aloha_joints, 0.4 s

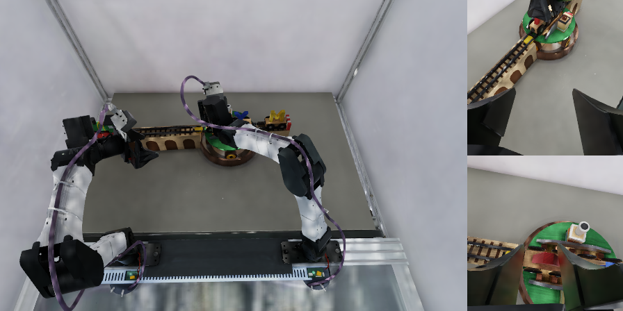R joints 42 116 91 2 28 9, 478 33 180, 91 21 -36, 23 -97 2, 49. L joints 12 60 56 -38 58 35, 282 229 250, 56 -74 -36, -79 -61 2, 83. Camera -184 -23 902, 54 -2 -84, -2 -100 2
[0.204, 1.045, 0.981, -0.669, 1.010, 0.618, 0.99, 0.739, 2.030, 1.590, 0.031, 0.494, 0.159, 0.58]

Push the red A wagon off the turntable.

[0.207, 1.038, 0.979, -0.660, 1.022, 0.613, 1.00, 0.860, 2.261, 1.928, -0.154, 0.607, 0.228, 0.57]
